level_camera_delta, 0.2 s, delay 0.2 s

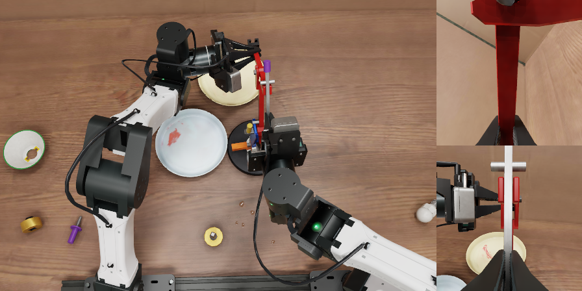R 86 655 275, -10 15 98, 99 -2 11, 5. L 69 693 446, 98 2 19, 8 86 -50, 9. Camera 917, -1 95 32, 100 1 0

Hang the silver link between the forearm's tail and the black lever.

R499503505499500500495 L500500500500500500491
